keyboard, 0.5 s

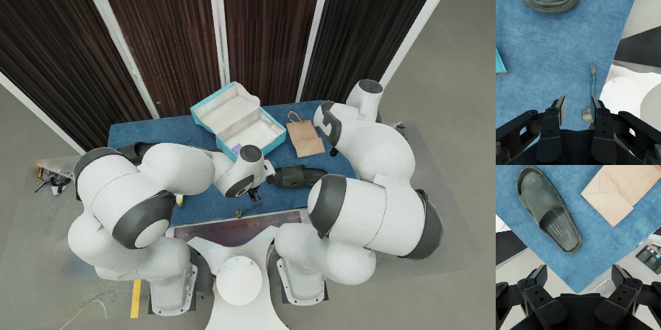R 349 893 554, 0 100 0, 55 0 84, 85. L 5 1028 411, 0 100 0, 41 0 -91, 33. Camera 1133, -1 88 47, 100 1 0

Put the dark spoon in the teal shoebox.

L> d5 f10 s19 e1
